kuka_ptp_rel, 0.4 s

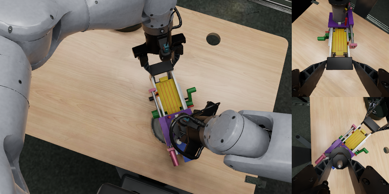R joints -2 -49 -41 -124 70 35 -16, 270 -25 164, 18 35 -92, 98 -15 14, 32. L joints 17 -66 14 -58 -10 -23 -69, 423 92 133, -27 -22 -94, -61 79 -1, 68. Camera 93 23 937, 27 9 -96, 33 -95 0

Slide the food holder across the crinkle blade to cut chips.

R: PTP_REL {A1 -0.07, A2 0.90, A3 -0.83, A4 -0.95, A5 -0.75, A6 -0.22, A7 -0.48}
R: GRIP(0.0)
L: GRIP(27.5)
